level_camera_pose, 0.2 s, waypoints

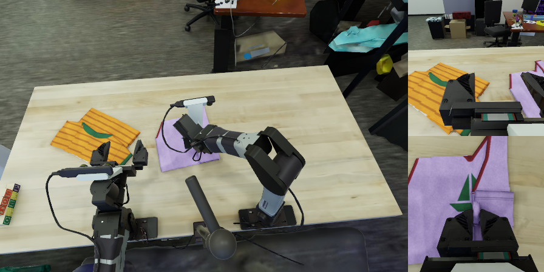R -46 823 450, -11 82 56, 98 0 20, 12. L -294 685 352, -6 4 100, 100 2 6, 93. Camera 851, -1 87 48, 100 1 0
R488706362489582556598500520012 L427671338494504600600502506093

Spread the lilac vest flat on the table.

R490707361490583554598499520000
